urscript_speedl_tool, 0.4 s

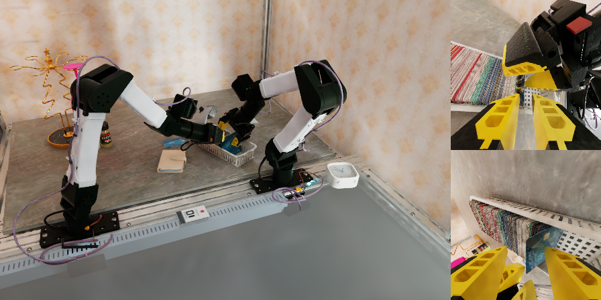R 12 625 1092, -48 84 26, 63 53 -57, 55. L -19 613 1058, 75 48 45, 65 -42 -63, 18. Camera 694, 0 53 85, 100 0 0

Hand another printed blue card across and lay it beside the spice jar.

speedl(in_tool([0.000, 0.007, 0.008, -0.03, 0.00, 0.01]), a=5) # right
rq_move(113) # right
speedl(in_tool([0.002, 0.002, -0.002, 0.00, 0.00, 0.00]), a=5) # left
rq_move(255) # left
